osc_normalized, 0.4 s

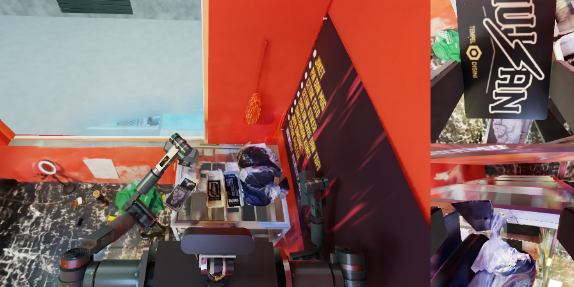R 426 -425 125, 31 0 -95, -95 1 -31, 80. L 564 141 176, 23 -7 -97, -31 -95 -1, 60. Camera -100 19 1291, 57 -2 -82, 0 -100 3

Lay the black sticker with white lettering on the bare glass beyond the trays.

[0.000, 0.000, 0.000, 0.000, 0.000, 0.000, -1.00, 0.111, -0.084, -0.113, -0.019, 0.011, -0.002, -0.39]
